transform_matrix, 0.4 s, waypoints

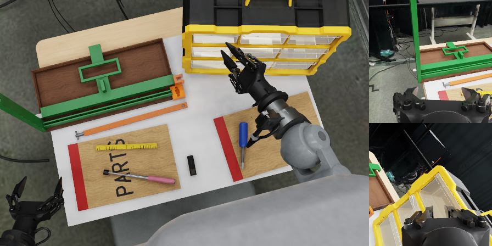R 466 -195 265, 92 29 -27, 38 -53 76, 25. L 286 322 169, 78 -24 -58, -27 -96 3, 89. Camera 120 1 1197, 20 -5 -98, -25 -97 0
right matrix: -0.080 0.385 0.920 0.466 0.800 -0.525 0.289 -0.195 0.594 0.759 -0.266 0.265; gripper: 0.025
left matrix: 0.567 -0.273 0.777 0.286 -0.132 -0.961 -0.241 0.322 0.813 0.035 -0.581 0.169; gripper: 0.089

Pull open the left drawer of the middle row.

right matrix: -0.313 0.198 0.929 0.459 0.927 -0.148 0.344 -0.202 0.206 0.969 -0.137 0.215; gripper: 0.026
